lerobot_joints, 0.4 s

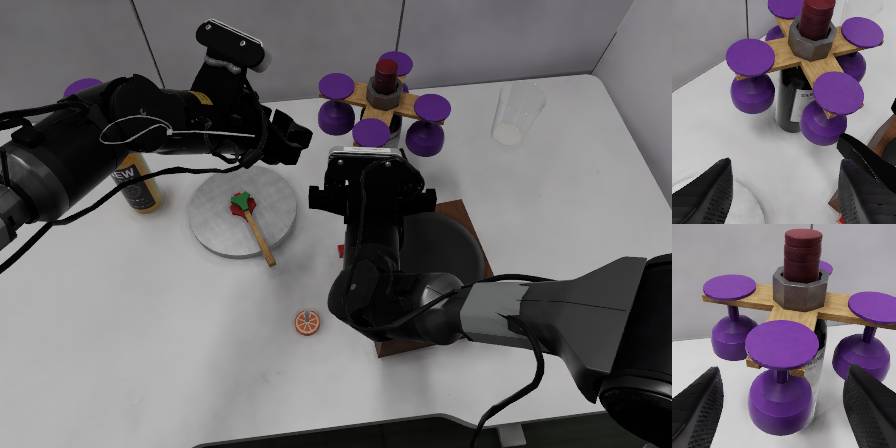R joints 53 112 -58 80 -60 -44, 403 -85 191, 96 -13 -25, -14 -99 1, 62. L joints -29 100 -83 -29 32 33, 418 21 246, 48 -56 -68, -69 -72 10, 55. Camera 17 1 694, 51 -5 -86, -10 -99 0
{"right_j1.pos": 53.4, "right_j2.pos": 111.7, "right_j3.pos": -57.6, "right_j4.pos": 80.1, "right_j5.pos": -60.2, "right_j6.pos": -43.7, "right_grip.pos": 64, "left_j1.pos": -29.4, "left_j2.pos": 100.3, "left_j3.pos": -82.5, "left_j4.pos": -28.7, "left_j5.pos": 31.7, "left_j6.pos": 33.3, "left_grip.pos": 56}

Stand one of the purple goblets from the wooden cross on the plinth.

{"right_j1.pos": 53.4, "right_j2.pos": 111.7, "right_j3.pos": -57.6, "right_j4.pos": 80.1, "right_j5.pos": -60.2, "right_j6.pos": -43.7, "right_grip.pos": 63, "left_j1.pos": -28.0, "left_j2.pos": 111.1, "left_j3.pos": -92.6, "left_j4.pos": -62.7, "left_j5.pos": 27.7, "left_j6.pos": 74.6, "left_grip.pos": 57}
